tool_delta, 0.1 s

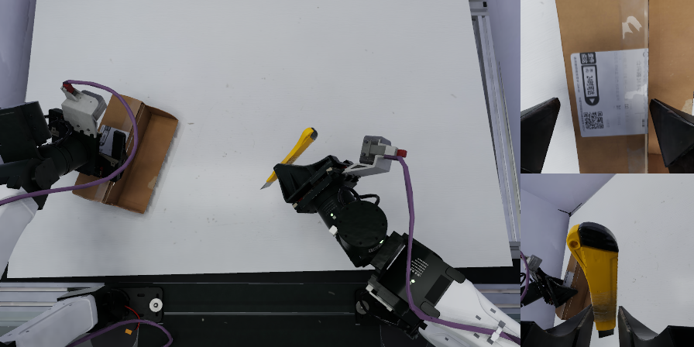R 45 551 115, -43 35 83, 66 75 3, 22. L -328 687 182, 20 80 57, 94 1 -35, 95. Camera 749, 0 98 19, 100 0 0

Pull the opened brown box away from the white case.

R497522498494497502489 L490500505501496497499
